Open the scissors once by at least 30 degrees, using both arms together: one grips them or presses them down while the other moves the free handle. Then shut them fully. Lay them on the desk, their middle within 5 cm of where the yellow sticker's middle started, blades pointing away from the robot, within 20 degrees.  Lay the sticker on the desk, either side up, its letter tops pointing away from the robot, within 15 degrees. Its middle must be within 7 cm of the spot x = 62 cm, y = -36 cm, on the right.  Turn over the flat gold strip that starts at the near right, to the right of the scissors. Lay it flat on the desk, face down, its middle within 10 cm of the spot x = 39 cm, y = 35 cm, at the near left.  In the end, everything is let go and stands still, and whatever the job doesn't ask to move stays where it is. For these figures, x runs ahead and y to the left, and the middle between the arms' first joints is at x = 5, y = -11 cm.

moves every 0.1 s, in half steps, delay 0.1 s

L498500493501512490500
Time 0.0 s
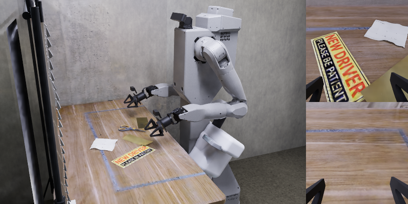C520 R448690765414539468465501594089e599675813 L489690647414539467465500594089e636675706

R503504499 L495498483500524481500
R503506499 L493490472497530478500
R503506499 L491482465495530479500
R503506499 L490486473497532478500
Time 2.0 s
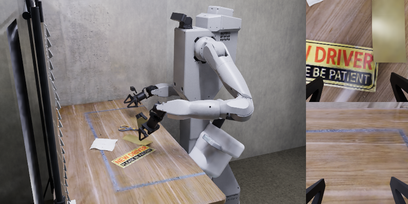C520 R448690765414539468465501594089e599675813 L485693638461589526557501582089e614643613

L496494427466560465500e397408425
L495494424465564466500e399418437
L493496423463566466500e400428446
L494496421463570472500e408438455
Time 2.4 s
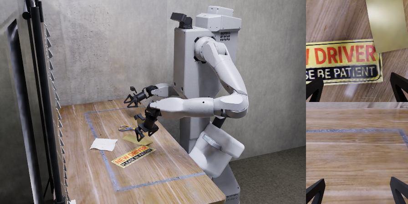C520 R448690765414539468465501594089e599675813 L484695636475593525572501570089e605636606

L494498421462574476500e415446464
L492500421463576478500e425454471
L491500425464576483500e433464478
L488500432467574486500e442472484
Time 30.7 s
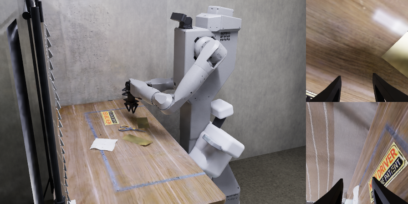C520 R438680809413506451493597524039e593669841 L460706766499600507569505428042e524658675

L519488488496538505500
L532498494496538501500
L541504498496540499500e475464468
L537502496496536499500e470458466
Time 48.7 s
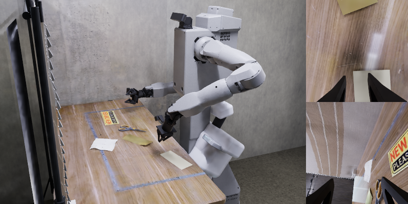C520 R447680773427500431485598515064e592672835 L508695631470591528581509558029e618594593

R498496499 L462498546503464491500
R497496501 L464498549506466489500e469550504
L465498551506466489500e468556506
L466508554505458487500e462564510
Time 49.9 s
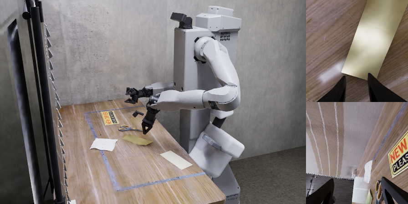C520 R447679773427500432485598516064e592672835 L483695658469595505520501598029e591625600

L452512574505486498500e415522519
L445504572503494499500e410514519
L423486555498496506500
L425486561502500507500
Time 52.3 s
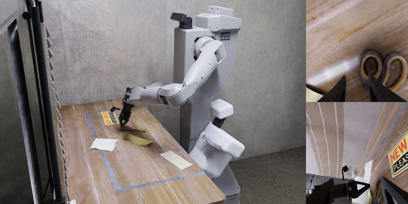C520 R447679773427500432485598516064e592672835 L446706702470595503512501599029e532628622

L493492502
L495496502
hold
hold
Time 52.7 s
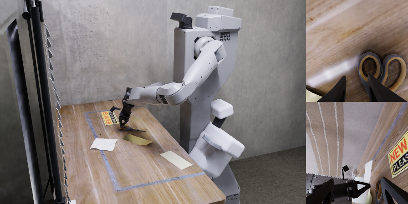C520 R447679773427500432485598516064e592672835 L446705703470595503512501599029e531627623

hold
hold
L499516504
L499528508
L499534508
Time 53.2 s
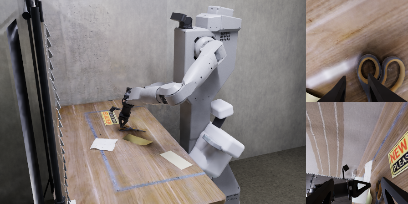C520 R447679773427500432485598516064e592672835 L445705703470595504511500599029e531627623

L506532508
L507528505
L504522501
L502518501
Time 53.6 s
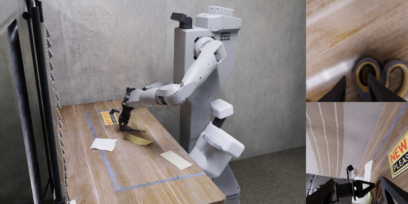C520 R447679773427500432485598516064e592672835 L444711704470595504511500599029e530629625

L502520501
L504520501e510522508
L504516501e511520506
L510516501
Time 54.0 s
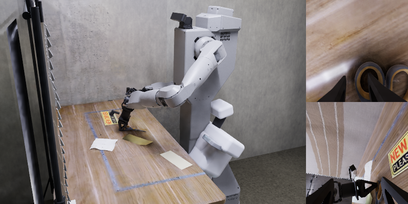C520 R447679773427500432485598516064e592672835 L444713704469595504511499599029e531631626

L508514501
L504508499
L503506499
L504506501500500500471
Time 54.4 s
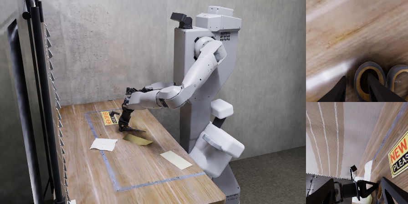C520 R447679773427500432485598516064e592672835 L444714704469595504511499599029e531632626

L504504499500500500471
L504506499498500499485
L503504499498500499492
L504504501501500498492
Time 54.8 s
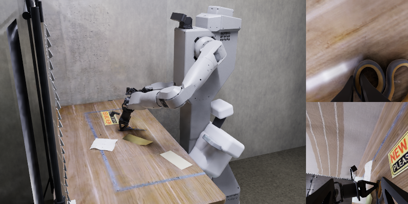C520 R447679773427500432485598516064e592672835 L444714705469595504511499599010e532632626

L504504501501500498492
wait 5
L501472498
L499442497
L495422496
L474408489501506504492
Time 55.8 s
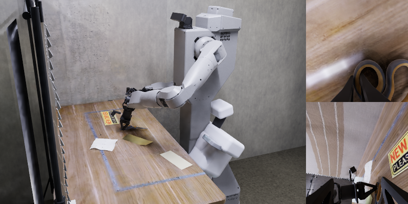C520 R447679773427500432485598516064e592672835 L447711706473596504512499599010e531631625

L462406476500512506492
L464416475500514506492
R500502483499496497500 L465420473501514504492e482428472
R502504465498492495500 L464420475501516504492e479420476
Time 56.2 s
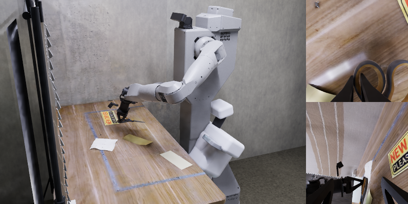C520 R447679773427500432485598516064e592672835 L443698703472596506519499598010e530624622

R501502456495490496500 L457412472499518504492
R500502445495488496500 L461430478500508506492
R499506438496486494500 L476462489500502506492
R499506430494484492496 L494490498e493476495
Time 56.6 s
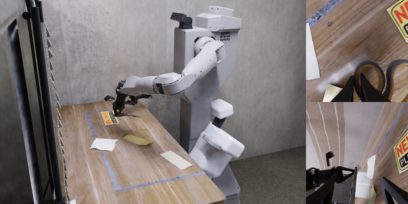C520 R447680764432500427487598512064e589674833 L437685699471595509529500596010e527613619

R499504432494486492500 Le493478495
R498504434494486494500 L492484499
R499504432494484494500 L480470502502498507492
R499506432496484494500 L490486499
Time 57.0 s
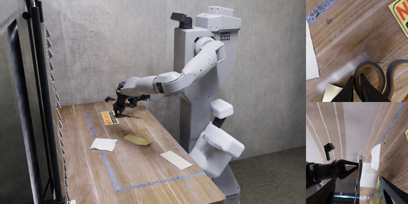C520 R447681750440501420491599507061e582677829 L438686699472595509529500596010e527611618

R499502432496486494500 L503504499
R498500459495492496500 L504506499
R498500463495492496500
R500504460498492495500
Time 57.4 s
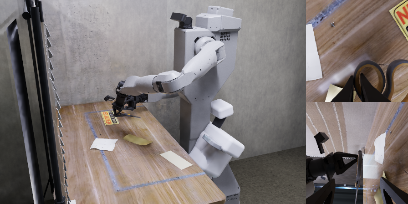C520 R447682738447500415494600504061e576680825 L437685698471595509529500596010e526610618

R501506456498490495500
R502498471497494497500e478502509
R498500480497496497494e477500517
R500506483501496498494
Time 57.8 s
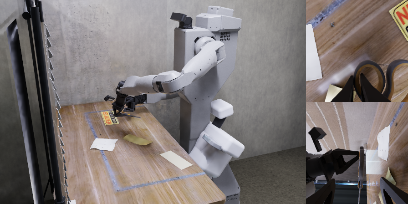C520 R448682731452499412498600501059e573681823 L437685699471595509529500596010e526610618

R497506484501496498500
R500500483498496499500
R502500482498494499500
R502504484e481498512
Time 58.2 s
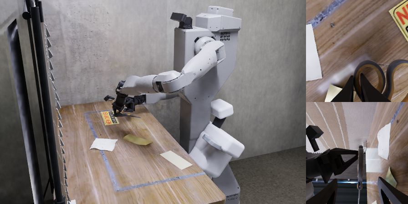C520 R447682729453500412498600501055e570681824 L437685699471595509529500596010e526610618

R502504484499496497500e480498514
R500504487
R497504497
hold
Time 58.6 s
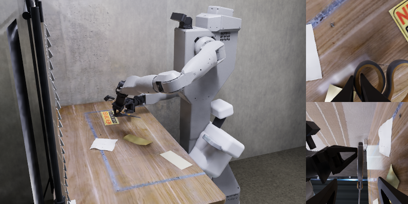C520 R448683725456499410499600500055e567681825 L437685699471595509529500596010e526610618

hold
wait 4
R491502482500500500493
R482504466500500500493
R481500464
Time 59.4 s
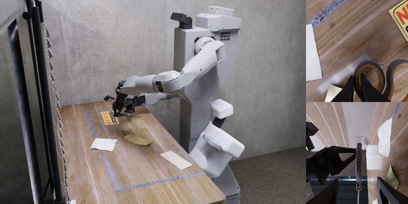C520 R447684723456500410500600500050e566681824 L437685699471595509529500596010e526610618

R484494469498500499492
R488498474500500500492
R489502477
R490500480
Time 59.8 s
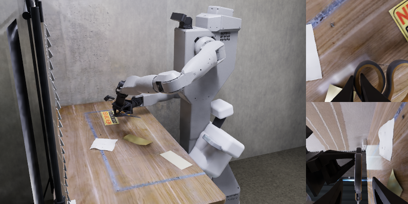C520 R444684718457500410500600500040e562683820 L437685699471595509529500596010e526610618

R491498482
R493498483
R495500485
R496500486
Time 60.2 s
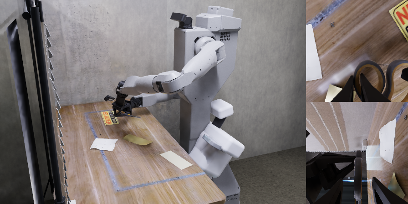C520 R442684715456500410500600500040e560683818 L437685699471595509529500596010e526610618

R495498485
R497498490498500499460
R498498495498500499460
R501498498500500500476
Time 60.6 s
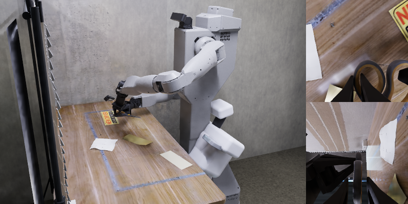C520 R442684713456500410500600500017e560684817 L437685699471595509529500596010e526610618

R501500498500500500491
R501498498500500500491
R501498498500500500491
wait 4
R506500506500516500491 L501498496500494500492
R514500515500530500491 L501500490500486500492
R524502517498536499491 L507502492501484496492
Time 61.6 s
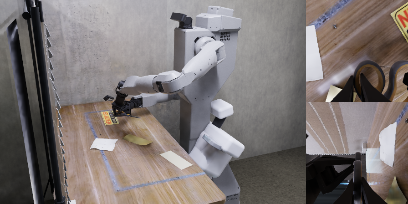C520 R441683714450500413499600500010e562684815 L436684698469595507526501597010e527610618

R528508516499534497491 L512504491501486496492
R518506510501520498491 L508504496501492498492
R516504508500518500491 L508504496501492498492
R514500509500520500491 L506502496503490499492
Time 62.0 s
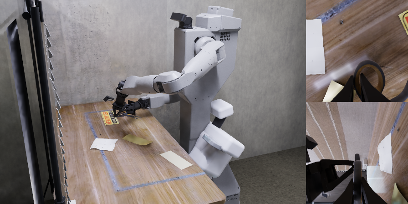C520 R445684717434500425500600500010e577683810 L437685695469595504517501599010e527610617

R518502510500522500491 L508502496503490499492
R521504507498520499491 L510504497501492496492
R519502507500520500491 L508504494501492498492
R516502508500520500491 L508502496501492498492
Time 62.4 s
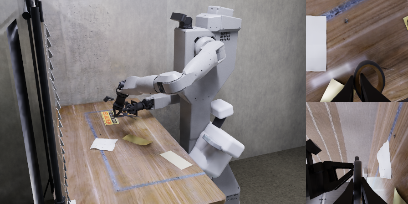C520 R447684719424500435500600500010e584681806 L437685694469595503510501599010e528611617

R513502505500516500491 L507502498501494498492
R509502503500508500491e507496509 L506502502
R504502501e496500518 L506502502
L505502504
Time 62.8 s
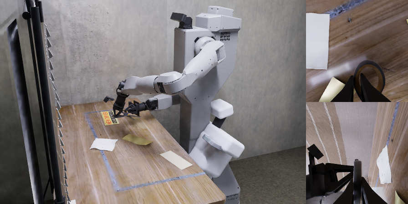C520 R450684719417500443501600499010e589680803 L437685693469595501507501600010e528611617

L503500503
hold
hold
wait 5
R492500497500488500491 L501500504500504500492
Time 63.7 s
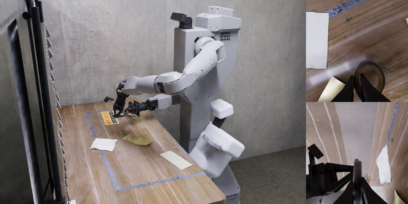C520 R450684720418500443500600499010e588680805 L438685693469595502507501600010e528611617

R484500492500474500491 L499502508500510500492
R479498486502466501491 L496500511500512500492
R476496489500468500491 L492498510500512500492
R476496489499468502491 L492500510499514502492
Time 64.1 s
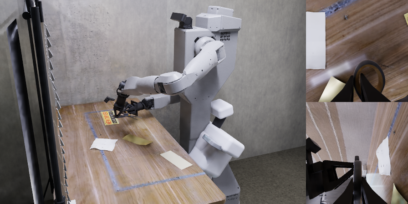C520 R447685717430501429501600500010e580682810 L438685694470595504512500599010e529611617

R477496488499468502491 L492498510499514502492
R479496486500472500491 L493496508499512502492
R482496490500478500491 L492496506499510502492
R486498491498482499491 L492496504499510502492
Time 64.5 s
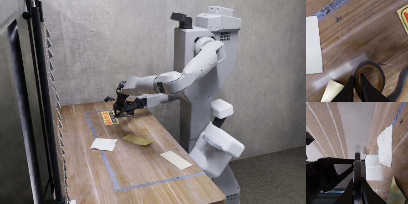C520 R444685715447501415500600501010e566683816 L438686696471595507520499598010e528611617

R489498490498482499491 L492498504497510501492
R489498490498480499491 L492498504499508502492
R487498489498480499491 L490496505499508504492
R487496493498488499491 L492496504499506502492
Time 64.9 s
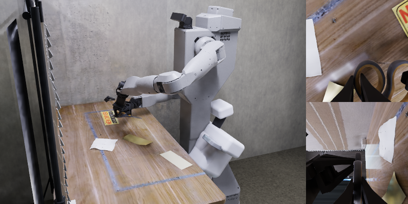C520 R442685712459501409500600501010e558683818 L438686697472595509526499597010e527610617

R495496496 L495498502
L499498504
R503500497 L501500504
R503500497 L501500504
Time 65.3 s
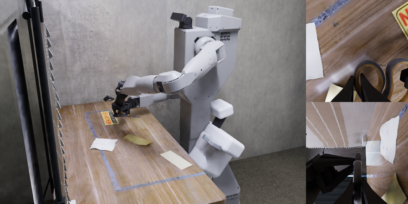C520 R440684712462500407500600501010e554683819 L437685697471595509526499596010e527610617

R503500497
R503500497 L501500504
L502500505
L503500503
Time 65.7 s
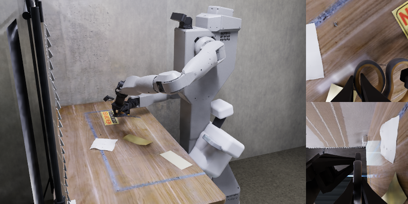C520 R440684712462500407500600500010e554683819 L437685697471595509527500596010e527610617

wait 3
R502498501500500500540
R502500501500500500540
R497500501500500500538
R494500504500502500518 L491500484497496503492
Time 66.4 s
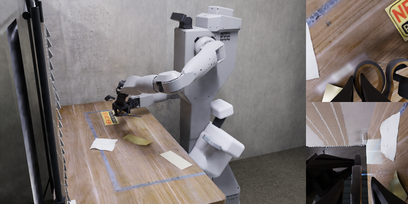C520 R442684711464500407500600500043e554683819 L438685700472595511530498595010e527610618

R497500503500502500506 L493500485
R497500503 L493500489
R497500503 L494500494
L497500497
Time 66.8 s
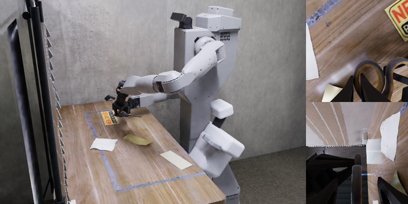C520 R442684711464500407500600500054e554683819 L438685700472595510530498595010e527610618

R504500514500504500500
R510500527500508500500
R519502547500512500500 L514508478504514499492
R529508561500514500500 L532514458508528496492
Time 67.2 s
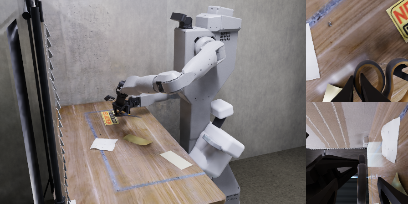C520 R441683714461499408500600499054e555683820 L438685699471595510529499596010e527610618

R528508569502518501500 L544520431508530494492
R524508570503522499500 L546522425508530494492
R520502569501524498500 L543516428508532496492
R519500566500526500500 L539510431507532498492
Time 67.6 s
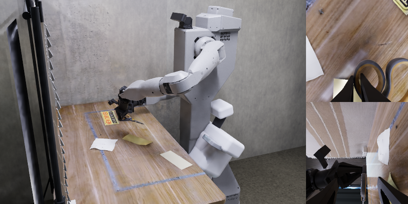C520 R445683729447500415499600500054e569681826 L446690690478594525552490585010e537608609

R516498567500526500500 L533506437506534500492e547484470
R520498564499526497500 L527504442504534499492e540494476
R517498565499526497500 L526510445501534498492
R516498567501526498500 L533518454499536497492
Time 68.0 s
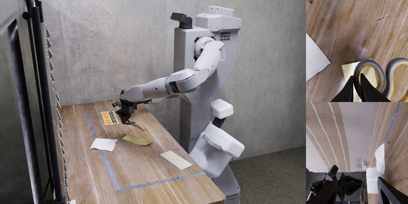C520 R447682743432499427499600500054e582678828 L453691679486593534572486568010e545604604

R514502539501516498500 L527510459496538499492e516494491
R509502510e521496488 L511494462497536501492e517504493
R504500495 L518504462499536502492
R501498496 L536520458499536497492
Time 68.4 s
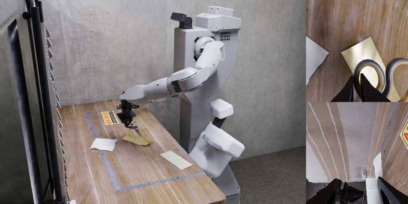C520 R449682750425500434500600500054e590675828 L457693672496594535589487545010e547602602

L532514456497536497492e517508493
L521504459496536499492e518518496
L517508464499536502492
L533518467499538496492
